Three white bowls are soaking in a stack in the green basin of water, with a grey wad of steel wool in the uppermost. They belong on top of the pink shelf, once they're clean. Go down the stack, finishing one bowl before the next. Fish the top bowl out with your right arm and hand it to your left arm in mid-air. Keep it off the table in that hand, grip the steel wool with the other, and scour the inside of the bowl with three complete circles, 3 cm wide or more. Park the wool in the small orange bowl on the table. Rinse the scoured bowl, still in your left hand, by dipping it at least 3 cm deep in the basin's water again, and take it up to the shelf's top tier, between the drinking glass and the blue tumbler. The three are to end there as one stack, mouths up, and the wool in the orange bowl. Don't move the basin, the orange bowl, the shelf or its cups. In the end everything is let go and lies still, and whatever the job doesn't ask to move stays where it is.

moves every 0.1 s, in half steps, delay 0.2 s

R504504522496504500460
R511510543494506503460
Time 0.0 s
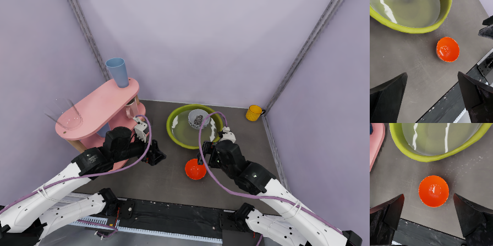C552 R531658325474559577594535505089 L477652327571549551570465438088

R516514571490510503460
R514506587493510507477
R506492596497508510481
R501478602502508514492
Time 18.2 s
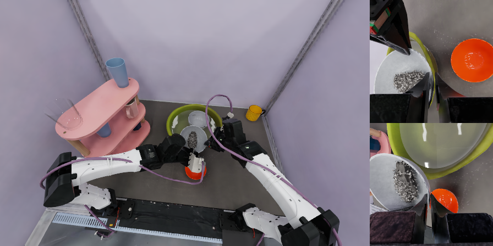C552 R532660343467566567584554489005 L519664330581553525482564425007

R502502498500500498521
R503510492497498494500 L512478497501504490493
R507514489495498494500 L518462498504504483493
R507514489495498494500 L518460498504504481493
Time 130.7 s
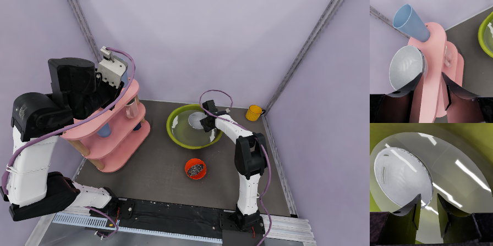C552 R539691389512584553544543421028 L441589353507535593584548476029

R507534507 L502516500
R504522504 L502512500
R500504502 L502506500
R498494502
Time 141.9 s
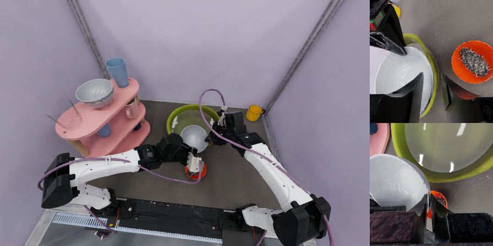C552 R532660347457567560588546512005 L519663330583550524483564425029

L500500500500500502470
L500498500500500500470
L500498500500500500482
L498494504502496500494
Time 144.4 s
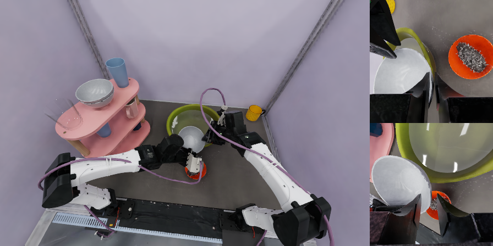C552 R531658347455566560587549510027 L517666330580554526482562424007

R508508497501496492500 L516478496503508490494
R517494488507500493500 L516478496503506490494
R524478477511504495500 L514482496503506492494
R534458464516512498524 L510486499503504494494
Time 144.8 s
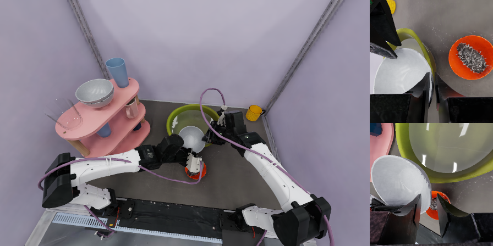C552 R531658347455566560587548512027 L517666330581553525482562424007

R543448453518518500524 L506490499
R535476456500526500517 L502494500
R524510465478536498500
R510546477460542500500
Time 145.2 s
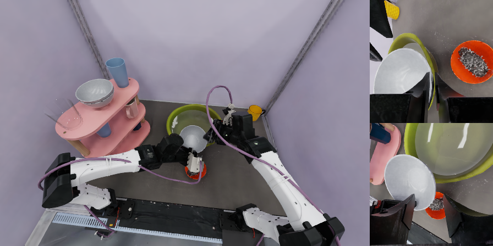C552 R534648344457557570587547515051 L519664330583550524483564425007

R502554480452546499500
R498550478454546501500 L479504510
R500544478456550501500 L458508521500502502494
R500546478458548501500 L433514531
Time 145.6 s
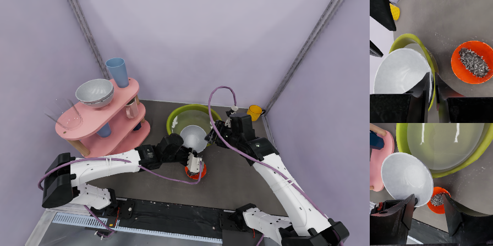C552 R535650341467565569588548496051 L519664330583550524483564425007

R499548476460548500500 L413528534
R504542477466540500500 L424542518497506508494
R501542476468540500500 L427552512495510511494
R499542474468540498500 L429556510493512511494
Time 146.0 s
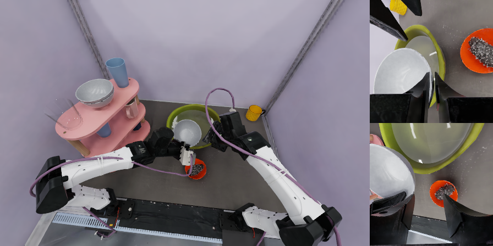C552 R533654339478576561584547473051 L510661337584547527487567427007

R497540476472536497500 L432558503491512511494
R495550472468538498500 L430558504491510511494
R497556468465542496500 L437554499491512511494
R490562463461546496500 L454552487489512509494
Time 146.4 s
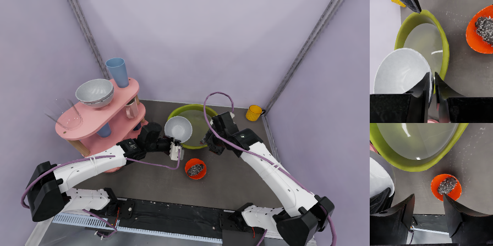C552 R531658337485583554579544456051 L500662343584546528486568428007

R485568459459548496500 L472550481487512509494
R485574455459550494500 L489548469487512509494
R487574455461550494500 L493546469487510509494
R498556462469540493500 L493546469487508509494
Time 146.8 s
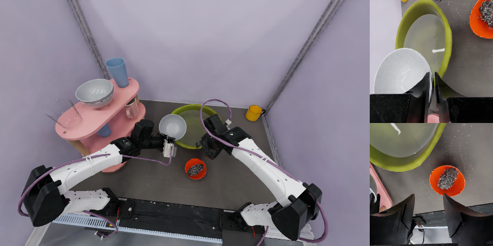C552 R527666334491590542569536437051 L494663347584546527485569429007

R500554464473536493500 L491546473487506509494
R504552463475530491500 L491542475487504509494
R502556460475528491500 L492530483491502507494
R503558457473524489500 L497514492494502503494
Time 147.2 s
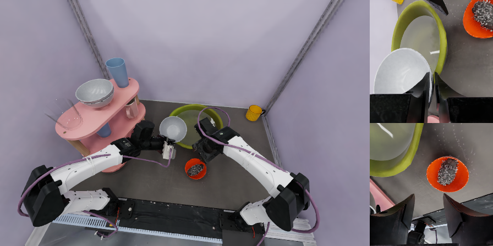C552 R523672331495594533557529423051 L493666345584549524482567428007

R510552459475520489500 L502502496
R512550458477516488500
R513548456477514488500
R513550454477512488500
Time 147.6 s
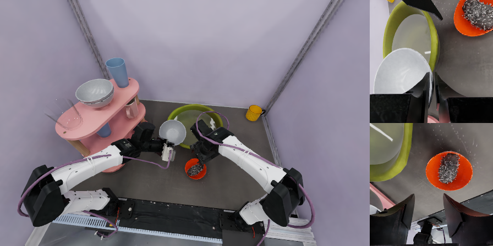C552 R520675330497596528550526417051 L493669343583551521480563425007

R513552454477512488500
R513552454477512488500
R514548458479510488500
R514540462481508488500
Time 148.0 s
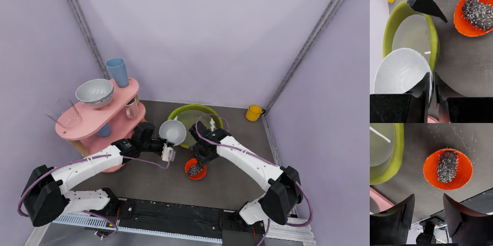C552 R519678329498597525546523414051 L493669343583551521480563425007

R516536464483506488500
R518534466483506488500
R518532466485504488500
R518532466485504488500
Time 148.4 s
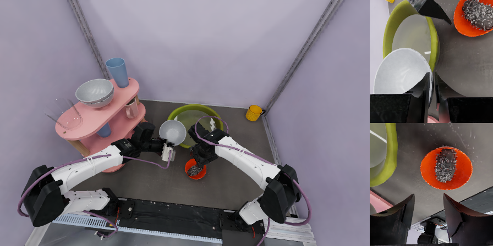C552 R519679328498597523544521413051 L493669343583551521480563425007

R519528468487502489500
R516518478489502491500
R511508489493502495500
R506502495
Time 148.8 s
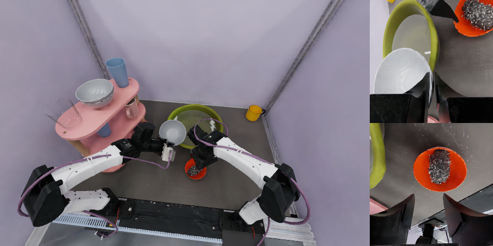C552 R520682325501598518544516412051 L493669343583551521480563425007

hold
R500496502
R500496502
R500496504
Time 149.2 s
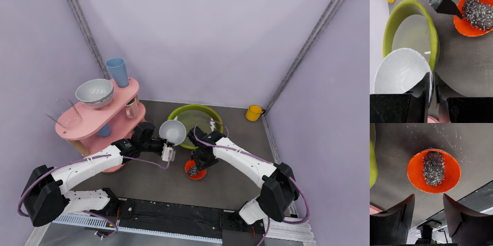C552 R521683324503599516543513411051 L493669343583551521480563425007

R500496504
R500496504
R498496502
R498496502
R498496502
R498496502
R498516502
R498536502
R498560504
R496574504
R493556509
R489550513
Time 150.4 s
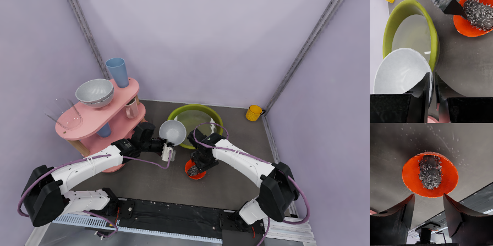C552 R522688322504599514544511411051 L493669343583551521480563425007

R489544513506500503500
R491538511
R495540507
R495536509
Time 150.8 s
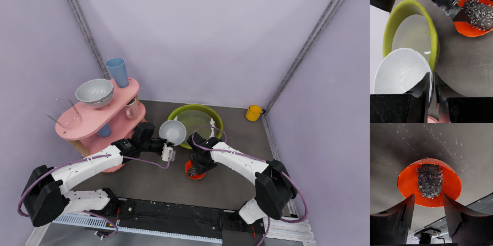C552 R521695323504599515544512411051 L493669343583551521480563425007

R497538506
R499532506
R499530506
R499528506
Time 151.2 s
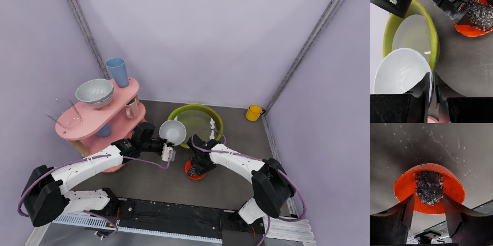C552 R521698323503599515544512411051 L493669343583551521480563425007

R498532504
R498534504
R498530502
R500522502
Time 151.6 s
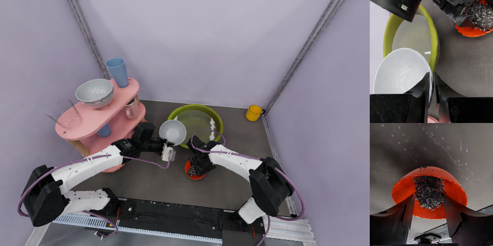C552 R521701323503599516543513411051 L493669343583551521480563425007

R500516502
R500514504
R500514502
R502514502
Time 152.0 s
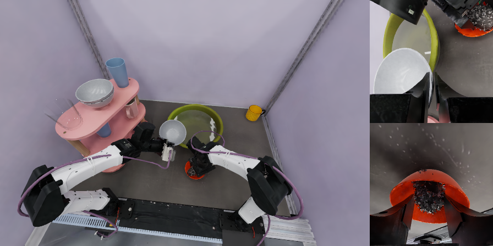C552 R520703324503599516543513411051 L493669343583551521480563425007

R502512502
R502508502
hold
hold
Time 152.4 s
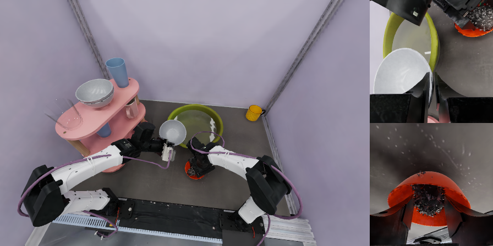C552 R520704324503599516543513411051 L493669343583551521480563425007

hold
hold
hold
R502500498500500498460
R500500498498500498460
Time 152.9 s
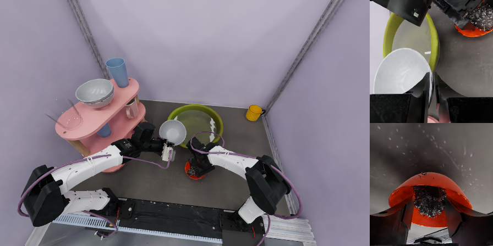C552 R520704324503599516543514411051 L493669343583551521480563425007

R502500498498500500460
R502500500498500500464
R500496500500500500464
R498498498500500500464
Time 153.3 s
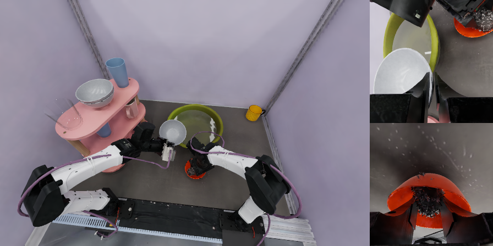C552 R521705324503599516543513411036 L493669343583551521480564425007

R496480500
R496464502
R496444504
R495428509
R495406509
R498392504
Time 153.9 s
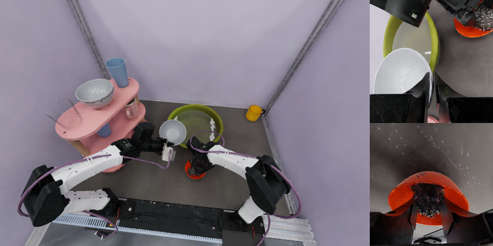C552 R521702324505599515544511411036 L493669343583551521480564425007

R502390500
R512388499504500504490
R524392499
R530390501504498502490
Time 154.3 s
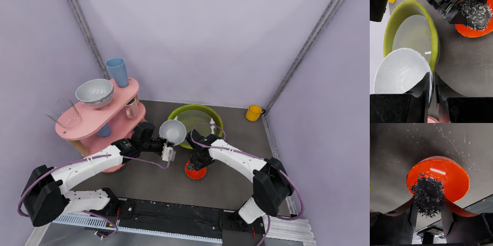C552 R519690326503599516543513411036 L493669343583551521480564425007

R535388506506496501490 L513498494
R539388510508494503490 L527496487
R543392509508494503490 L538492484500496500494
R545394511508492503490 L546490481500494500494
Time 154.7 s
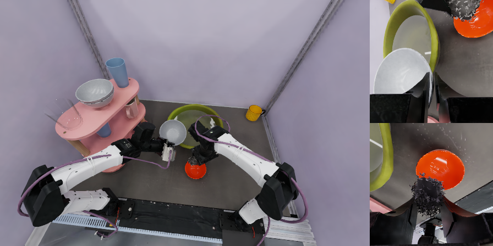C552 R522677328503598519543516411036 L494669342584551520479564426007

R546394513510492503490 L550490482500490500494
R544394513510490503490 L555488484502488500494
R546400517513490505490 L557488486502486500494
R549408523513488505490 L557486488502484500494
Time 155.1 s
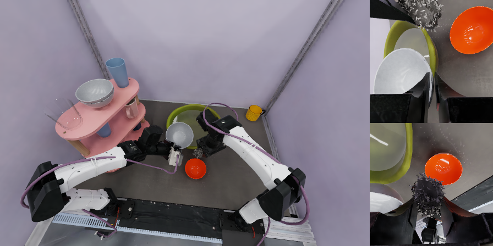C552 R528663332501597523544520412036 L502667336584551517477563426007

R549418525513488505490 L555486490502484500494
R518444534515484506490 L553484490502482500494
R484470540517482508490 L551484490502484500494
R447492532513484507490 L530490501502484500494
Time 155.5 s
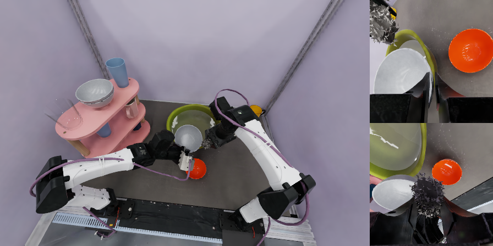C552 R536650337500595531545527415036 L513665331584551518478563426007

R431494530513488509490 L511496511502486500494
R426490524513490509490 L494500521502486500494
R434482525515496510490 L490502519502488502494
R457474527515502510490 L492502519502488502494
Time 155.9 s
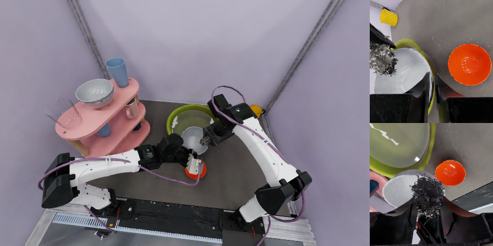C552 R532651340498595531551528419036 L520663327585550519479563426007

R465474526515504508490 L492502517502490502494
R469474526515504508490 L494502515502492502494
R466478524513504507490 L495500511
R466478522513504509490 L498500504
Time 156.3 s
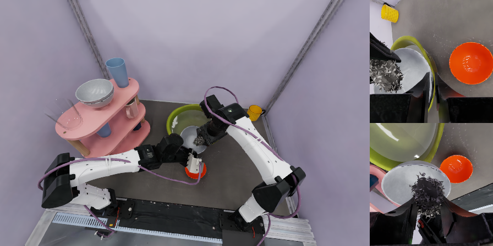C552 R526651340496594533553530420036 L519663329584550522481564425007

R468478522513504509490
R470478521513504509490
R470478521513504507490
R474478523513504507490
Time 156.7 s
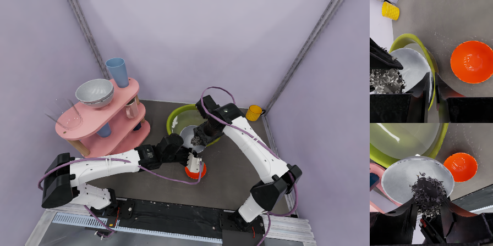C552 R522651341496594533553531421036 L519664329583551524482564425007

R480476520513504507490
R486476520511504507490
R488474519511504507490
R488476517511502509490
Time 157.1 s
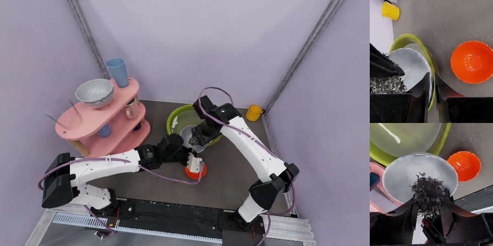C552 R520652341496594534552531421036 L519663329583550524482564425007

R490478515511502507490
R491482513509502507490
R493484511507502505490
R495486507506500503490
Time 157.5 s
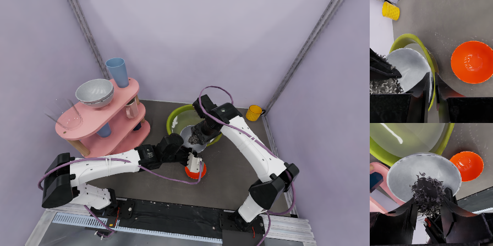C552 R520651342495593536551533421036 L519663329583550524482564425007

R498492502
hold
hold
hold
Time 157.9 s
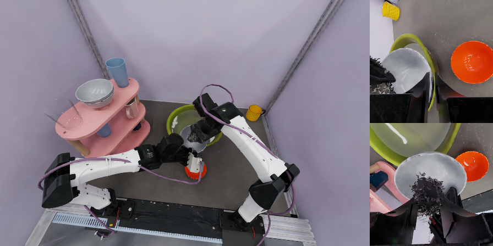C552 R519649344494592539550536422036 L519663329583550524482564425007

R502500496
R502500496
R502500496
R502500496
R504500498
R504500498
R504500498
R497518508502500500490
R492538519506502501490
R487556530510502501490
R482560540514502500490
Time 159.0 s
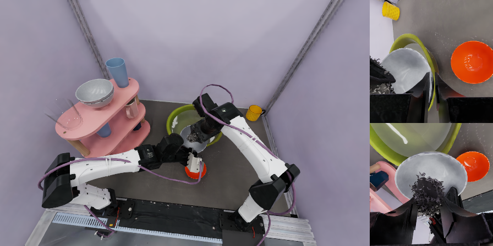C552 R519650344494592539550537422036 L519663329583550524482564425007

R477554549518500502490
R474548553523500504490
R494524555528504495490
R516500555532508484490
